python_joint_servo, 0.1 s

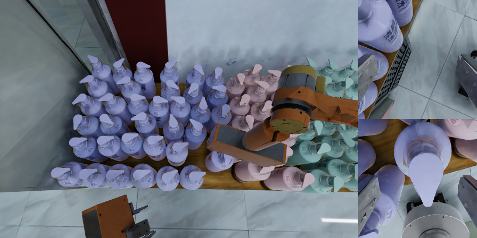R joints 56 72 -25 -69 106 73 86, 523 -140 247, 0 0 -100, -35 -94 0, 52. L joints -3 77 -44 -122 -46 108 -19, 358 100 250, 16 -44 -88, -94 -34 0, 53. Camera 445 24 750, 36 -3 -93, -4 -100 2
right.servo_j([0.984, 1.261, -0.434, -1.210, 1.851, 1.277, 1.493])
right.gripper.move(0.052)
left.servo_j([-0.044, 1.344, -0.776, -2.124, -0.801, 1.887, -0.331])
left.gripper.move(0.053)

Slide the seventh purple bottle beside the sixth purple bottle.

right.servo_j([0.980, 1.241, -0.434, -1.211, 1.846, 1.275, 1.411])
left.servo_j([-0.046, 1.343, -0.784, -2.123, -0.799, 1.883, -0.333])
left.gripper.move(0.052)
